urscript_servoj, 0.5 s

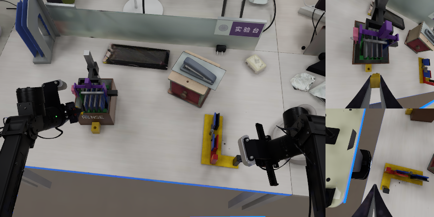R joints -9 80 69 -88 -38 -107, 215 -231 173, -4 63 -78, 100 6 0, 0. L joints 6 82 70 -42 22 -9, 377 272 184, 56 -32 -76, -1 -92 39, 16. Camera 1 0 953, 44 0 -90, -1 -100 -1
servoj([-0.1606, 1.4029, 1.2071, -1.5324, -0.6658, -1.8622]) # right
rq_move(255) # right
servoj([0.1037, 1.4394, 1.2279, -0.7333, 0.3825, -0.1585]) # left
rq_move(209) # left

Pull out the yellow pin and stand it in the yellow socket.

servoj([-0.1235, 1.4686, 1.0822, -0.5662, -0.0309, -0.1547]) # left
rq_move(255) # left
